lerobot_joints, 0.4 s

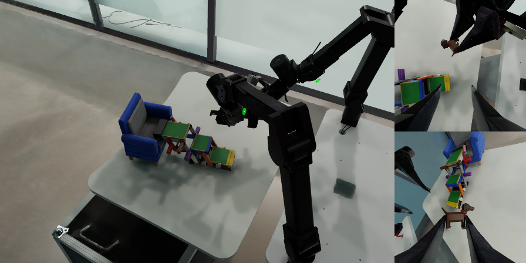R joints 17 85 30 17 -30 16, 312 -99 145, 48 69 -55, 47 -73 -50, 39. L joints -34 114 97 -62 26 43, 306 2 179, -12 -45 -88, -97 -13 20, 56. Camera 58 757 1024, 32 -58 -75, -88 -48 0
{"right_j1.pos": 17.5, "right_j2.pos": 84.7, "right_j3.pos": 30.0, "right_j4.pos": 17.4, "right_j5.pos": -29.7, "right_j6.pos": 15.8, "right_grip.pos": 41, "left_j1.pos": -34.1, "left_j2.pos": 114.1, "left_j3.pos": 96.6, "left_j4.pos": -62.0, "left_j5.pos": 25.7, "left_j6.pos": 43.5, "left_grip.pos": 60}

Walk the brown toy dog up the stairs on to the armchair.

{"right_j1.pos": 17.5, "right_j2.pos": 84.7, "right_j3.pos": 30.0, "right_j4.pos": 17.4, "right_j5.pos": -29.7, "right_j6.pos": 15.8, "right_grip.pos": 0, "left_j1.pos": -31.4, "left_j2.pos": 118.5, "left_j3.pos": 99.4, "left_j4.pos": -61.9, "left_j5.pos": 35.0, "left_j6.pos": 28.6, "left_grip.pos": 50}
